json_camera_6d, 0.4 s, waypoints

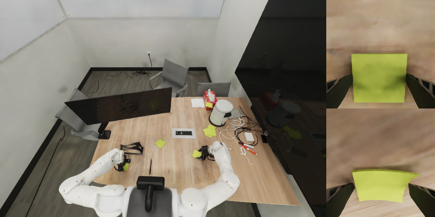R 328 432 1247, -49 47 74, -42 62 -67, 79. L -352 512 1186, 1 65 76, -5 76 -65, 75. Camera 1246, -1 -65 -76
{"right": {"position": [0.328, 0.432, 1.247], "rotation": [0.766, 0.633, 0.107, -0.417, 0.617, -0.667], "gripper": 0.079}, "left": {"position": [-0.352, 0.512, 1.186], "rotation": [0.999, 0.029, -0.039, -0.047, 0.758, -0.650], "gripper": 0.075}}

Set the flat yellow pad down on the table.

{"right": {"position": [0.324, 0.443, 1.244], "rotation": [0.770, 0.630, 0.106, -0.443, 0.645, -0.622], "gripper": 0.080}, "left": {"position": [-0.352, 0.512, 1.186], "rotation": [0.999, 0.031, -0.041, -0.050, 0.759, -0.649], "gripper": 0.033}}
